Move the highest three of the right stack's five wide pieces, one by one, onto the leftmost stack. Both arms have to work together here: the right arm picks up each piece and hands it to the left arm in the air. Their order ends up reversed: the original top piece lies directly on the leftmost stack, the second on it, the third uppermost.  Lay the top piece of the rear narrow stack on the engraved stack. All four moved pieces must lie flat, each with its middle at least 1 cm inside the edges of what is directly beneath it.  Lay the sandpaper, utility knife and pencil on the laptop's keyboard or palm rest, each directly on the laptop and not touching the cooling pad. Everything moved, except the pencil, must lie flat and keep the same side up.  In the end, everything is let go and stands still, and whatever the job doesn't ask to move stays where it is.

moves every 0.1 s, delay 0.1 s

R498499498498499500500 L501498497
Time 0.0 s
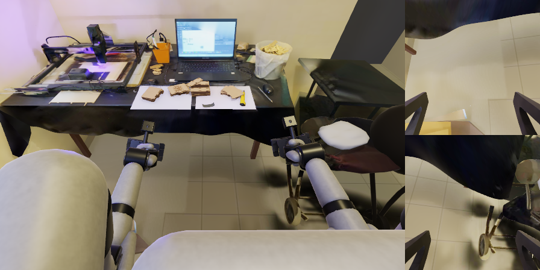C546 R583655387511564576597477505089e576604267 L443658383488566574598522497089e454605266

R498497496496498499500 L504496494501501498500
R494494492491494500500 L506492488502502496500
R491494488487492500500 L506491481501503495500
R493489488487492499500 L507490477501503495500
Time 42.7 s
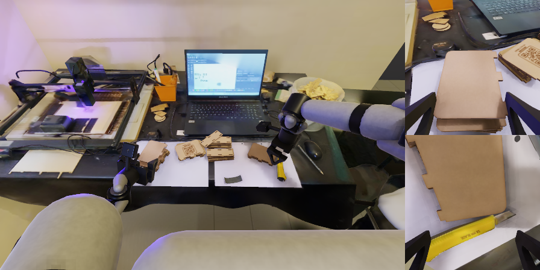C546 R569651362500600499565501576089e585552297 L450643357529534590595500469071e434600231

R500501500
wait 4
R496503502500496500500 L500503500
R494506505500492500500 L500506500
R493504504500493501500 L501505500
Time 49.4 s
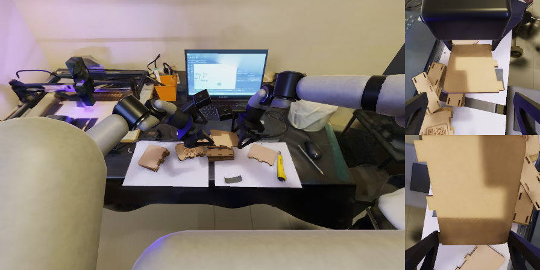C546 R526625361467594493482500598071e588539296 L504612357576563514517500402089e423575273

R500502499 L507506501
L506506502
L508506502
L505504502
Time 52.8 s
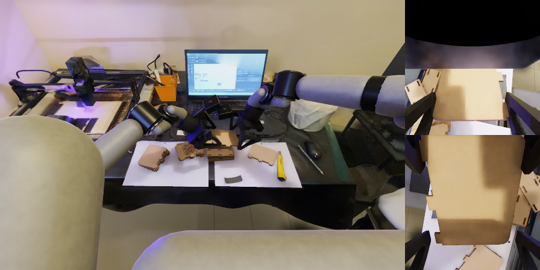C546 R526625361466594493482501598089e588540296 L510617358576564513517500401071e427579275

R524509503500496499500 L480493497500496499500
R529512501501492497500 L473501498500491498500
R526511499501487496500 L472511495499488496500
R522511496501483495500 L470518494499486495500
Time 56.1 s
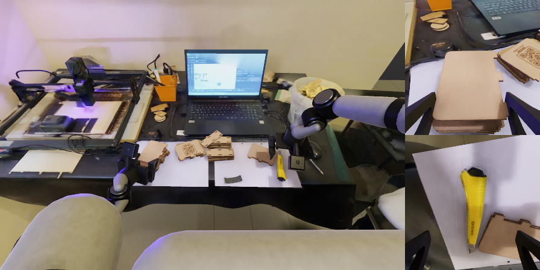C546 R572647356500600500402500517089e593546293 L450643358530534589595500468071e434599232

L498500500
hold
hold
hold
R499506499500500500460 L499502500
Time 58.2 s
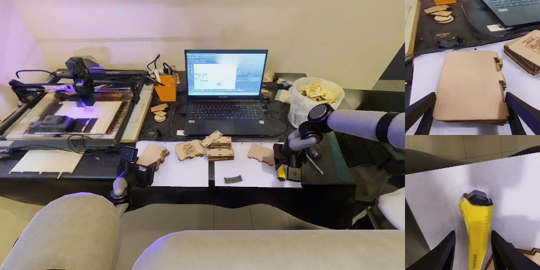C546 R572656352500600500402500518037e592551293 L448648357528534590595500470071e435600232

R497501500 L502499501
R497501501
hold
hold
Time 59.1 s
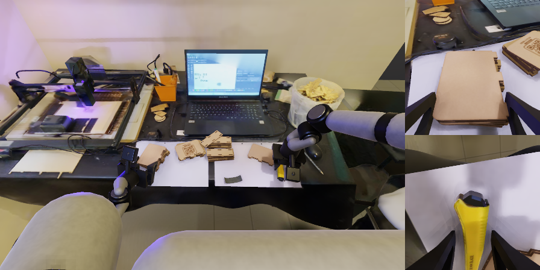C546 R571657352500600500402500518032e592552293 L449647357529534589595500469074e435600232

R501500500500500500489 L500500500500500500513
R501500500499500500491
R501500499499500500492
R500500499500500500492
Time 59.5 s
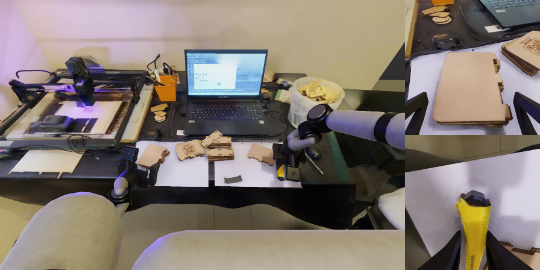C546 R571657353500600500402500519025e592552293 L449647357529534589595500469089e435600232

hold
hold
hold
hold
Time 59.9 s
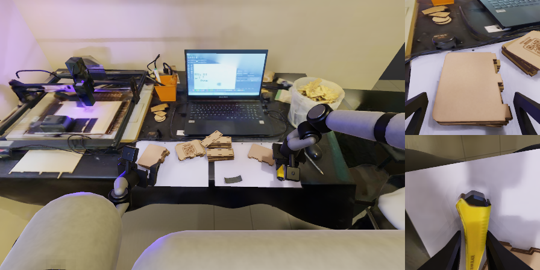C546 R571657353500600500402500519025e592551293 L449647357529534589595500469089e435600232

hold
R501494500 L499497499
R501488500 L499494498
R502479501500503500490 L500489495
R502471505501505499490 L500486492498500500500
R503476508502510499490 L506491491495501501500
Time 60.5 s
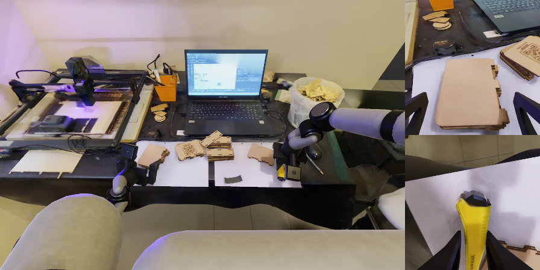C546 R570653351499600498402499521025e594549292 L449644357530533589595501468089e434600231

R503484507501515499490 L511496492492502502500
R504493504500518499490 L516499494491504503500
R503495504500519499490 L518500495490504503500
R502495504501519499490 L518501496490504503500
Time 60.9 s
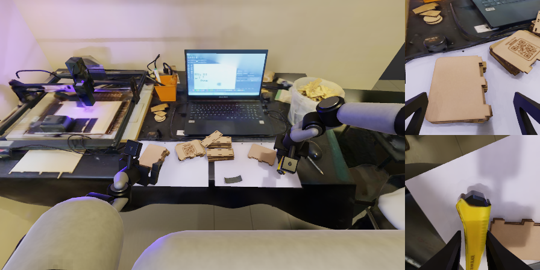C546 R571648353499600499409500542025e597545290 L453642354531544584594501465089e431597231

R502495503500519499490 L520498498491505503500
R503495504500519500490 L519498498490504504500
R503495505501520500490 L520498498490504504500
R502496503500520499490 L520497498491505504500
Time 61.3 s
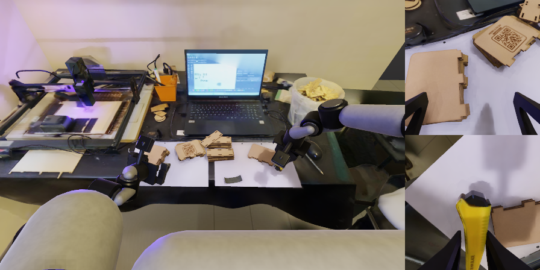C546 R571646354499600500425499566025e599544288 L461643353533557575591500459089e428595235

R501497502499519499490 L519498497491504504500
R501496503500519500490 L519497497491504505500
R501496502500519500490 L520497498491505505500
R502497502499519500490 L519496499491505505500
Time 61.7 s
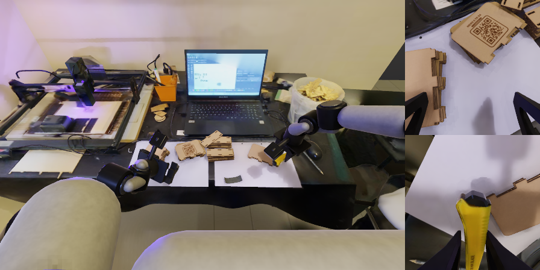C546 R571645356499600500450500587025e600544287 L469644351534571562588500452089e427593244

R501497502499519500490 L518496500492504505500
R499497503500520500490 L518497499492503505500
R498498502500519500490 L518498498492503505500
R498498503500519500490 L516499499491504506500e504495526
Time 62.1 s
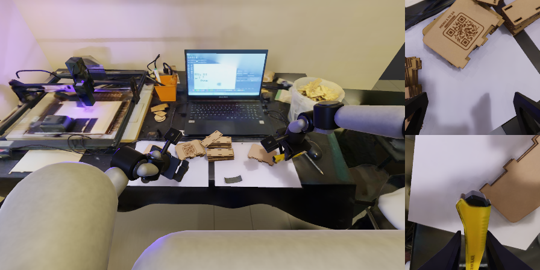C546 R572644356500600499473501596025e600544287 L477643350533579552585499448089e428592252

R497496505500519501490 L516499499491504506500e506494527
R494495506501519501490 L516497501492504506500
R493496506501519501490 L519497499492504505500
R493497505501519501490e498510503 L518498498492504506500
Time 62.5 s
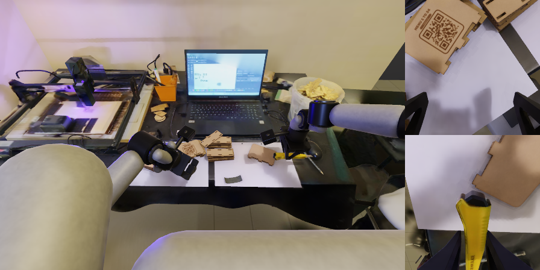C546 R573643357501600498506502600025e599545288 L485643349528588539581500442089e432591263

R494497505501518501490e497511503 L518498498492504506500
R494498504501518501490 L518498498492504506500
R495499504501519501490 L518498499492504507500
R494497506501519501490 L518498499492504507500
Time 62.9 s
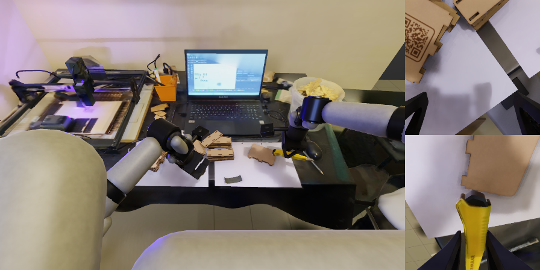C546 R573642358501600499530501595025e598548289 L491643348523593527578499438089e437590272

R495497506501519501490 L519497499493504507500
R495498505501519501490 L518497499493504507500
R497499504500519500490 L519498498493505507500
R496499503500518500490 L518498498493504507500
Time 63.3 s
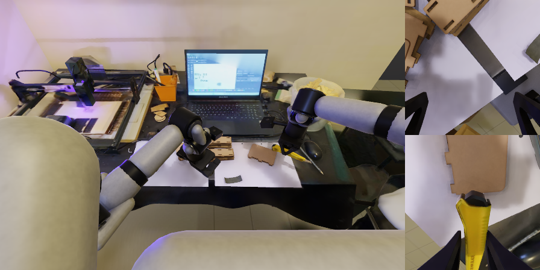C546 R572641360500600499555501583025e596552290 L498644347515598516575500433089e445588281

R494499504500516501490 L516497499493504506500
R495499503500512501490 L511496500495503504500
R497500502500510500490 L510496498496503504500
R497500502501508500490 L508499497496502504500
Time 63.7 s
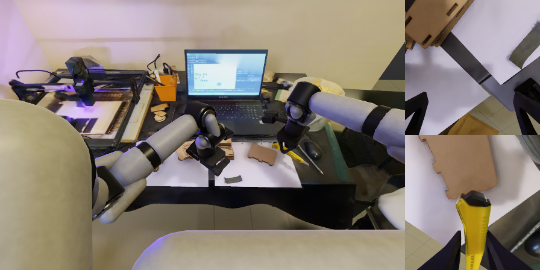C546 R571640361500600499573501568025e593557292 L504643347507600507571500430089e451581291

R497500502501508501490 L509499497496502503500
R498500501500508501490 L508498498497502503500
R496499502500505500490e495500504 L506498497498502502500
R494499503500505500490e495499505 L505499497497502502500
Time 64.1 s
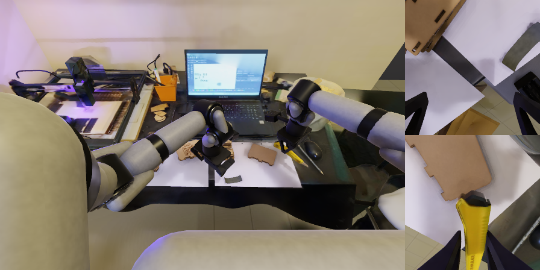C546 R572641361500600499579501561025e592559292 L507643347504600504570500429089e455577294

R498496504501506500490 L505500496496502503500
R498494505501504500490 L505499497498501502500
R499497503 L503497498
R496499501 L500499497
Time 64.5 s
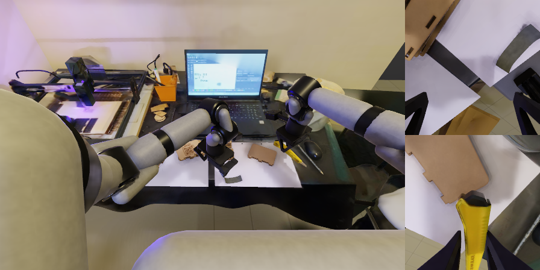C546 R572640362500600499583501556025e591560293 L509643346502600501569499427089e457575296

R497498501 L500498497
R498498502 L500499498
R498499502
R499499502
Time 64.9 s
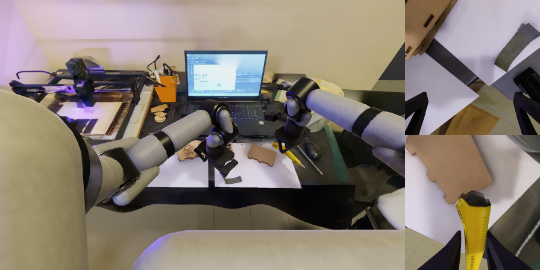C546 R573641364499600499583501556025e593560295 L512644348502600501569499428089e461576298

hold
R501498501
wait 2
B505501500
B510501500
B515501500
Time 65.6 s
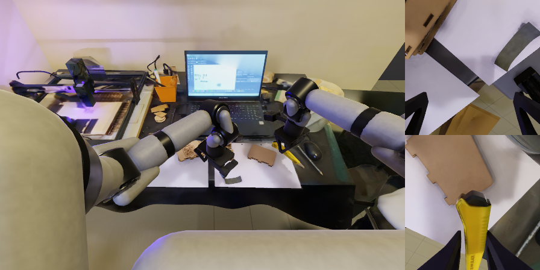C546 R573641364499600499583501556025e593560296 L512644348501600500569499427089e461576299

B518501500
B519501500
B519501500
B519501500
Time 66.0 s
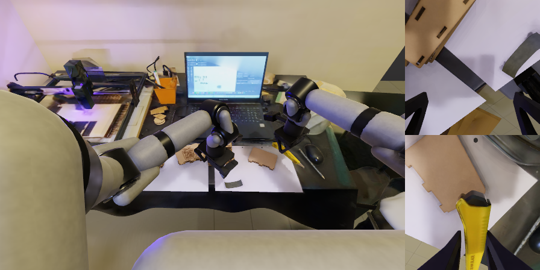C546 R571639366499600499582501557025e591559298 L510642349501600500569499428089e459574299

B519501501
B519501501
B519501500
B518501500
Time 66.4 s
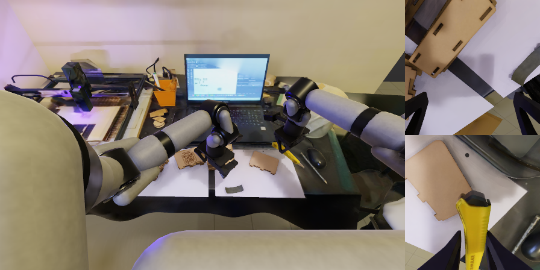C546 R572640368499600499584501555025e591559299 L510642352501600500568499427089e459574303

B518501500
B518501500
B519501500
B519502500
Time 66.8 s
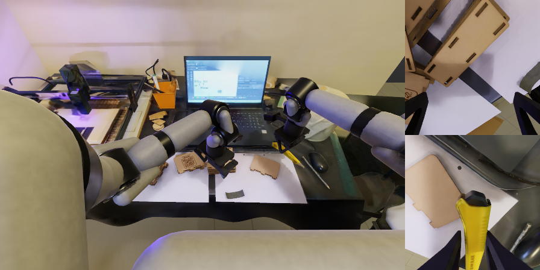C546 R572640366499600499582501557025e592559298 L511643349501600500569499428089e460575299

B519502500
B519502500
B519501500
B519501500
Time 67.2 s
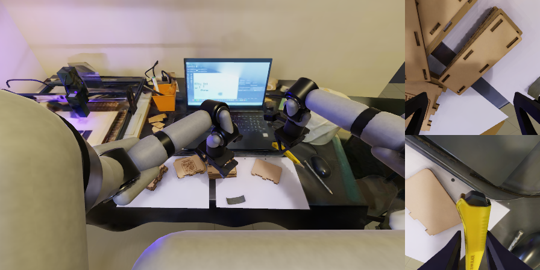C546 R571641363499600499582501557025e592561295 L510644347501600500570499428089e460576296

B519501500
B519501500
B519501501
B519501500
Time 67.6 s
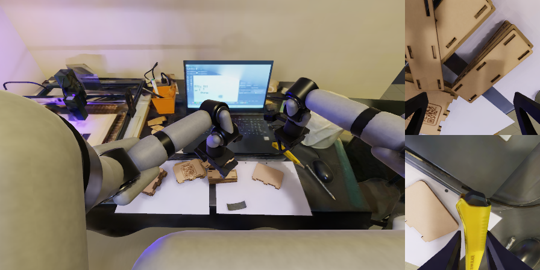C546 R573637367499600499583501556025e593556299 L511640351501600500569499427089e460572301

B518501500
B518501500
B518501500
B519501500
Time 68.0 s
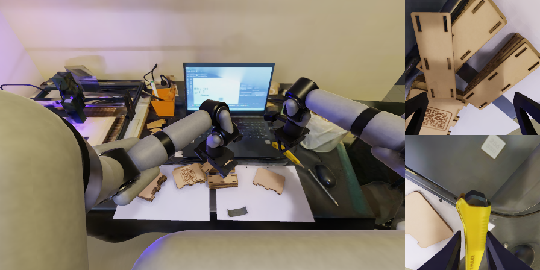C546 R571641366499600499583501556025e591560298 L510644350501600500569499428089e459575300

B519501500
B519501501
B519502501
B519502500
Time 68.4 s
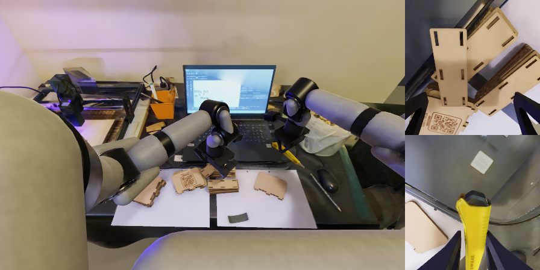C547 R573642363499600499583501556025e592561295 L511645347501600500569499427089e460577297

B519502500
B514501500
B509501500
hold
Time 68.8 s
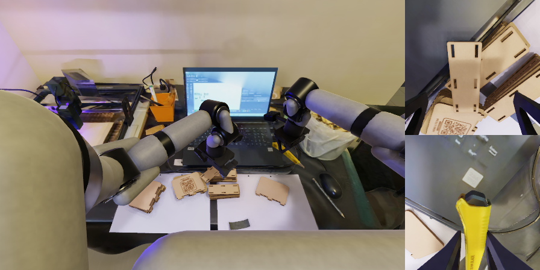C546 R574641364499600499583501556025e594560296 L512644348501600500569499427089e461576298

hold
hold
hold
L499504500500501500463
L499507501500501500463
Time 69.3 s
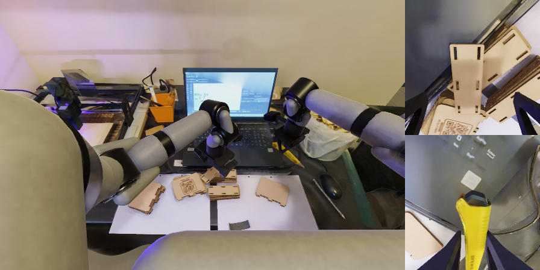C546 R574641364499600499583501556025e594560296 L512644348501600500569499427083e461575298

L499506503501501500477
L498504505
L499505503
L499505502
